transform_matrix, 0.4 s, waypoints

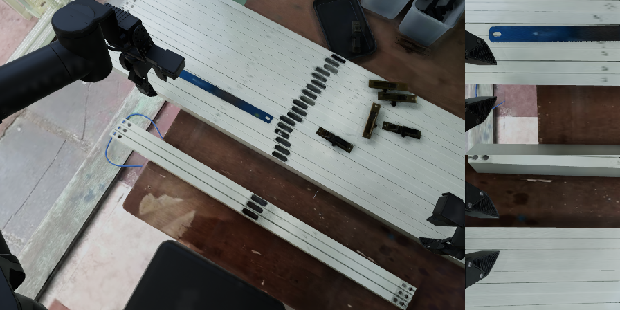R 486 -350 98, 0 17 -98, 100 -1 0, 45. L 484 401 78, 0 -11 -99, -100 0 0, 43. Camera 230 29 934, 21 12 -97, 50 -87 0
right matrix: 0.007 1.000 0.005 0.486 0.985 -0.008 0.173 -0.350 0.173 0.003 -0.985 0.098; gripper: 0.045
left matrix: 0.002 -1.000 0.002 0.484 -0.994 -0.002 -0.112 0.401 0.112 -0.002 -0.994 0.078; gripper: 0.043

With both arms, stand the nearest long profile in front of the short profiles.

right matrix: 0.006 1.000 0.004 0.486 0.985 -0.007 0.173 -0.350 0.173 0.002 -0.985 0.098; gripper: 0.044
left matrix: -0.007 -1.000 -0.002 0.456 -0.999 0.007 -0.032 0.462 0.032 0.002 -0.999 0.069; gripper: 0.044
